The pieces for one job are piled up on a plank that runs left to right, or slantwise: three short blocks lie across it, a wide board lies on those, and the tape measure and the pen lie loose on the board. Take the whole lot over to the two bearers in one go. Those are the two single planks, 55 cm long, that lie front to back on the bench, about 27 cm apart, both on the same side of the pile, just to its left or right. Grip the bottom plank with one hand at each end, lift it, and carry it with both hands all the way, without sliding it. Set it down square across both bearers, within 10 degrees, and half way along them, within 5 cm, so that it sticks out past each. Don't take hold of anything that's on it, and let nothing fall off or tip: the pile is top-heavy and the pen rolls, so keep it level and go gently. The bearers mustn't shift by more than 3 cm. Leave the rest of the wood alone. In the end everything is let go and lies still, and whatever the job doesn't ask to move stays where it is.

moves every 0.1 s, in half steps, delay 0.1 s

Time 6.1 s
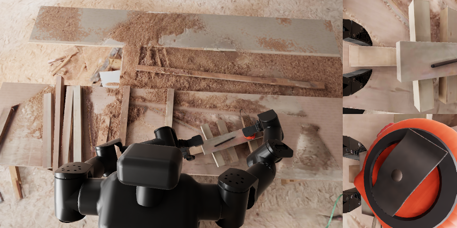C567 R645836361536593510474500596047e589723298 L533835330541590511526499404047e439744298

R500498500500500500461 L496502502500500502460
R500498500500500500461 L496502502500500500460
R500498500500500500461 L498502502500500500460
R500494500 L498496502
R500488500 L498492502
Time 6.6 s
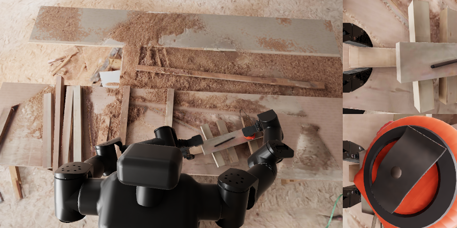C567 R645836361536593510474500596041e590723296 L533835331541590511526499403043e439744299

R500476502 L498478504
R504464502 L501462506
R508456503 L505452508
R510454503 L507452507
R510462503 L507460507
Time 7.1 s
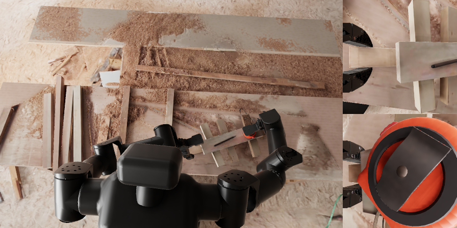C567 R644829361535593509473501596041e597721289 L532829330540591510526499403043e438744300

R508470503 L505468508
R508482503 L503480506
R508490503 L505486506e497492512
R508492503 L505490506e499492512
R508492503 L505492508
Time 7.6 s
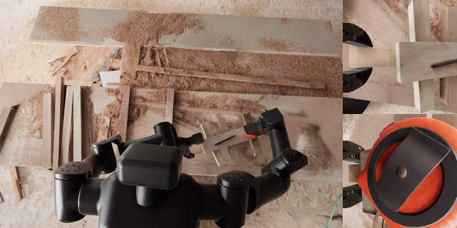C567 R644825361535593510473500596041e600720286 L532825330540591510526499403043e437743301

R508494503 L505494506
R508494501 L505494506
R508494501 L503494506
R506496501 L504496504
R504498498
